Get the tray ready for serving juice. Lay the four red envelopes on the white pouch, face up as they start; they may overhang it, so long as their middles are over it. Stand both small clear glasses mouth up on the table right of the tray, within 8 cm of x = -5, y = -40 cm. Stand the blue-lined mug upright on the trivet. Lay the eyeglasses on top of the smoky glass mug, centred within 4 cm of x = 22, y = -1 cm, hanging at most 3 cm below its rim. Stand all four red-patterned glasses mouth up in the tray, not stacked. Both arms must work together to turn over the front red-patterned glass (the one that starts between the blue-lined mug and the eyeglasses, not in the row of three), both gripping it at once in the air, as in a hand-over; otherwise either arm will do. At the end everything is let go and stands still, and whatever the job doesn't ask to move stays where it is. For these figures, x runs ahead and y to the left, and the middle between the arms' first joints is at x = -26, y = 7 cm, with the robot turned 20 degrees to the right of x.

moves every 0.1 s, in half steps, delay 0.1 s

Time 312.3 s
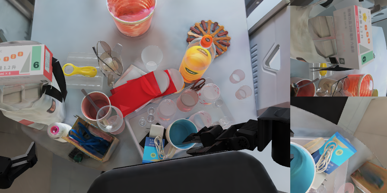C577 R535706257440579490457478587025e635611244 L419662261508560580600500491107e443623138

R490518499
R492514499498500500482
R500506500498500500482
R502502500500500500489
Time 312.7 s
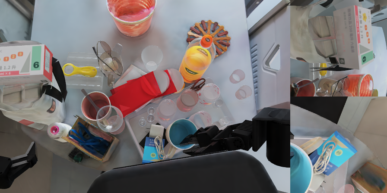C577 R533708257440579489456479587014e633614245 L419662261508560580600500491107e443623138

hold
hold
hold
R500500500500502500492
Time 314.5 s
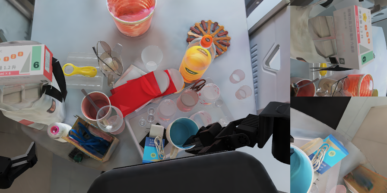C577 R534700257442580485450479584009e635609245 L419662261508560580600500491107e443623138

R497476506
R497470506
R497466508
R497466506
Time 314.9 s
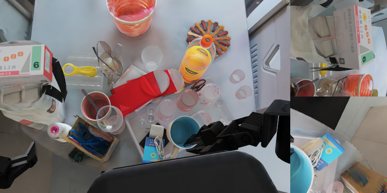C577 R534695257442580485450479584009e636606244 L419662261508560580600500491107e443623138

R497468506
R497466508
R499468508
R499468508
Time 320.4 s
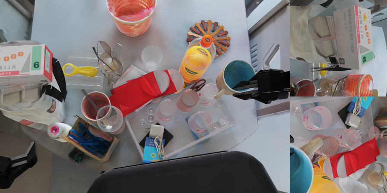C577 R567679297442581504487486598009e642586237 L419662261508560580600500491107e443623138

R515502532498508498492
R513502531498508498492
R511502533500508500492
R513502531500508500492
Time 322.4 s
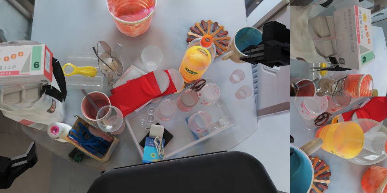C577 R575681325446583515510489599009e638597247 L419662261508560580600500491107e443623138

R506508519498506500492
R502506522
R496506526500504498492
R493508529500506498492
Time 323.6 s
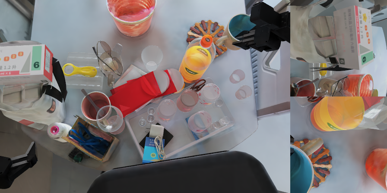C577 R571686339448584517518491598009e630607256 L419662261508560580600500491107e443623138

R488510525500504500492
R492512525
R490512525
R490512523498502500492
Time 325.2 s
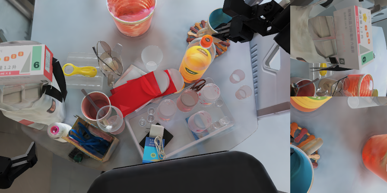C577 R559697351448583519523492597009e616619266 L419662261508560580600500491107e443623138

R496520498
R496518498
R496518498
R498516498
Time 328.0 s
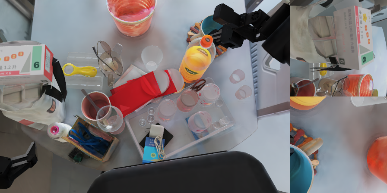C577 R555707351449584519523492597009e611624267 L419662261508560580600500491107e443623138

R500500500500500500521
R500500500500500498517
R500500500500500498505
hold
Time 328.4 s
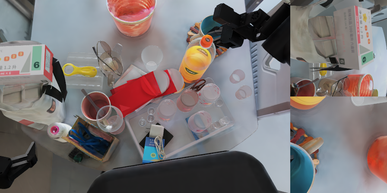C577 R556706351449584519523491597028e611624267 L419662261508560580600500491107e443623138

hold
hold
R506492497
R511484495
R515478493
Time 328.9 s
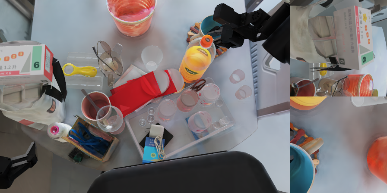C577 R556705351450584519523491597028e612623267 L419662261508560580600500491107e443623138

R515476491
R517474492
R515474491
R513478493
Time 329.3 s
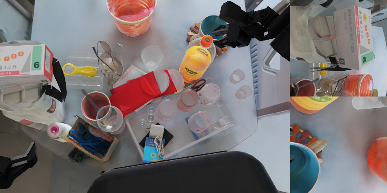C577 R559701349450584520523491597028e616620265 L419662261508560580600500491107e443623138

R513480489500498502500
R515480485500496502500
R516478483
R513478485498496500500
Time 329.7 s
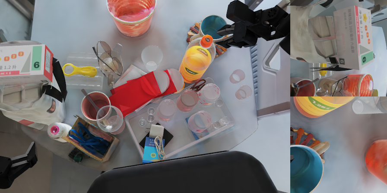C577 R562696347449584519521491597028e620617263 L419662261508560580600500491107e443623138

R515480485
R515478487
R515478485500498500500
R514480483500496500500
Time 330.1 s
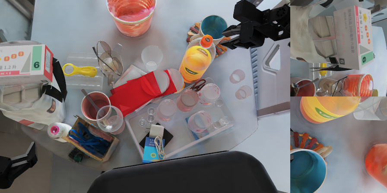C577 R565692344449584517519492598028e624614261 L419662261508560580600500491107e443623138

R514482481500494500500
R514482481
R514482479498496500500
R512480479498494500500
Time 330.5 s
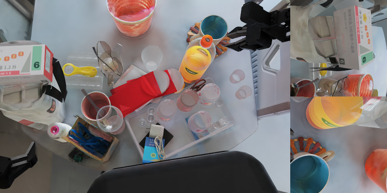C577 R568689340449584516516492598028e628611258 L419662261508560580600500491107e443623138

R512480481
R514480481500496500500
R511486485
R508488481498492500522
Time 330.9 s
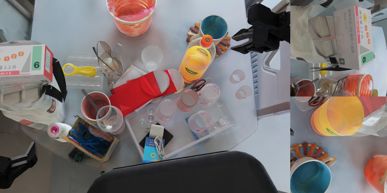C577 R571685337449585514513492599028e631608255 L419662261508560580600500491107e443623138

R506488474498490500522
R508490475498490500515
R509492471498488500500
R509492471498488498500
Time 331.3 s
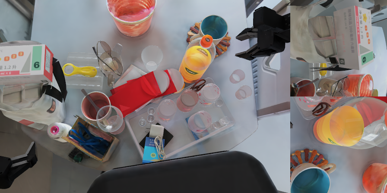C577 R572682332448585509506493600050e633605253 L419662261508560580600500491107e443623138

R511492471498490498500
R506494480498494500500
R502498478498492500521
R499496472498488500521
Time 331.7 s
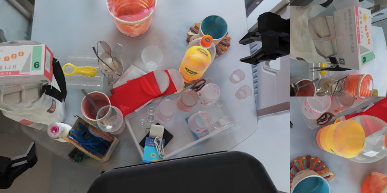C577 R574681328448585505500494600053e635602251 L419662261508560580600500491107e443623138

R501498468498486498514
R501498468498488498500
R499498466496488498500
R501498470496488498500e505500488
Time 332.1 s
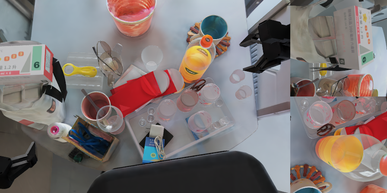C577 R574680322448586500491495599070e636601250 L419662261508560580600500491107e443623138

R492500475498490500508
R482502476500492502508
R478502474498490500505
R480502476498490498500
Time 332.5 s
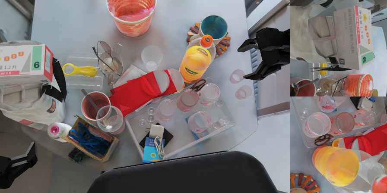C577 R572680317449586495484496599077e636601248 L419662261508560580600500491107e443623138

R480502476498490500500
R478502476498490500500
R482502480498492500500
R480504480498494500500
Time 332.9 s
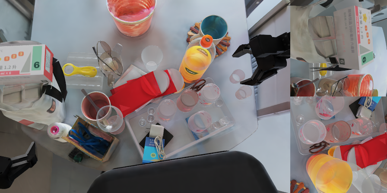C577 R568680312450586491478497597077e636601248 L419662261508560580600500491107e443623138

R478506482500494500500
R474506479500492500500
R474506479498494500500
R474506479498494500500
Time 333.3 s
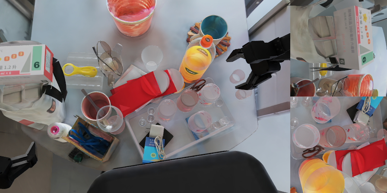C577 R564681309451586489473497596077e636602249 L419662261508560580600500491107e443623138

R474506479498492500500
R474506479498492500500
R472504481498494500500
R472504481498494500500
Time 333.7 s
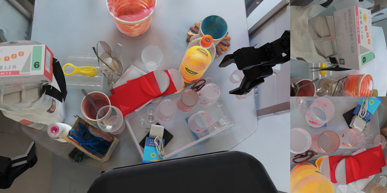C577 R559682305452587486469498595077e635604250 L419662261508560580600500491107e443623138

R474504481500494500500
R473506483500494500500
R473506483500494500500e492522501
R472506481498494500500
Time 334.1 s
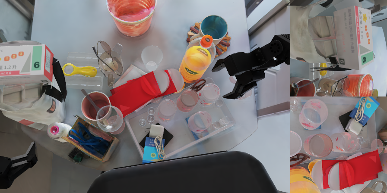C577 R555683302453587484465498594077e634606250 L419662261508560580600500491107e443623138

R472506481498494502500
R471506483498494502500
R476506482498494500500
R473508483
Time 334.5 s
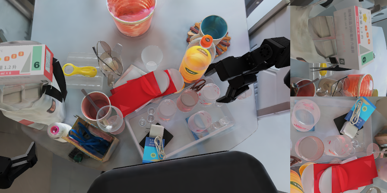C577 R550684299454587482462499592077e632609251 L419662261508560580600500491107e443623138

R473510487
R471510489
R471510487500498500500
R471510487
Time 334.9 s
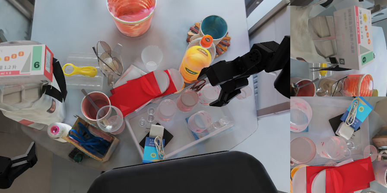C577 R545686297454587481461500592077e630612252 L419662261508560580600500491107e443623138

R471510489500496502500
R471510489
R473510489
R473510491
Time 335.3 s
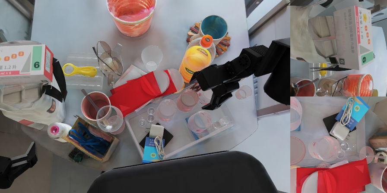C577 R539689295454587480459499591077e628616254 L419662261508560580600500491107e443623138

R473510491
R475510492
R476510494
R478510494
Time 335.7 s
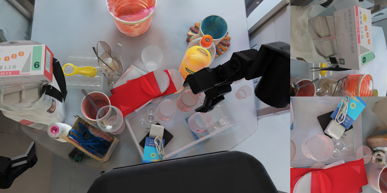C577 R535691293454587480459499591077e626618255 L419662261508560580600500491107e443623138

R480508494
R484508497
R484506497
R486506499
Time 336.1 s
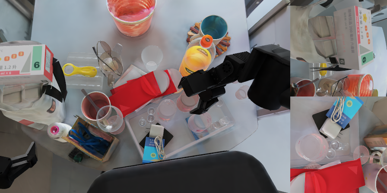C577 R531692292454587480459499591077e624621255 L419662261508560580600500491107e443623138

R488506499
R490506499
R490506497
R490506499
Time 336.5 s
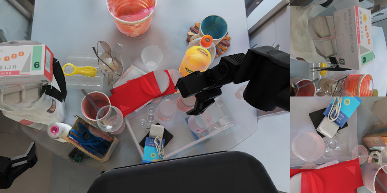C577 R529693291454587480459499591077e622622256 L419662261508560580600500491107e443623138

R490504499
R492504499
R492504499e490514497
R490506497e490516497
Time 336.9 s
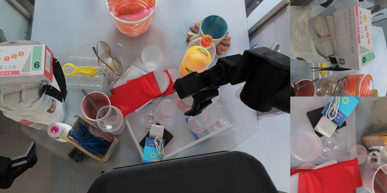C577 R527694291454587480459499591077e621623256 L419662261508560580600500491107e443623138

R488506495
R490506497
R492506499
R494506497
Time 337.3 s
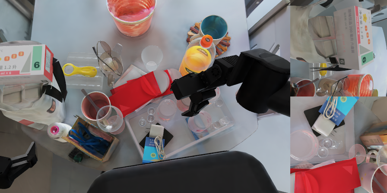C577 R526695291454587480459499591077e620625256 L419662261508560580600500491107e443623138

R496504498
hold
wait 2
R494510497
R490518495
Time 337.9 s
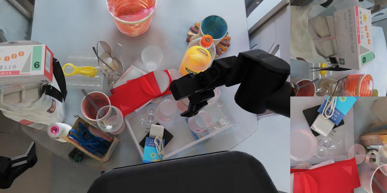C577 R525696290454587480459499591077e619626256 L419662261508560580600500491107e442623138

R487524493 Le479478492
R487526493 Le471472491
R485526493 L498504496
R489520493
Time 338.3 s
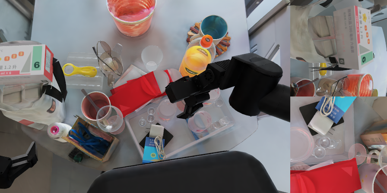C577 R522700290454587480459499591077e617628256 L420662261508560580600500490107e440621137

R489520493
R486524495 Le471470493
R485526493 Le465464491
R489520493 L498504496
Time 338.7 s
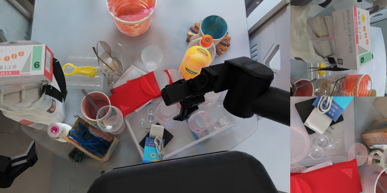C577 R520705289454587480459499591077e614631256 L420662261507559580600500491107e438619137

R491518493498498500500
R488520495
R492512495498500500471 Le480480496
R498504500500500500471 Le480480496
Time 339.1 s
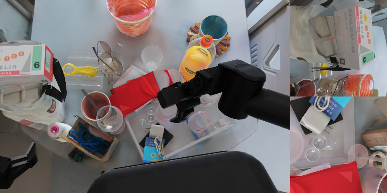C577 R518708287454587479459500591073e612633256 L419662261508560580600500491107e436617136

R500500500500500500479
R500500500500500500488
R500500500500500500487
R500500500500500500487
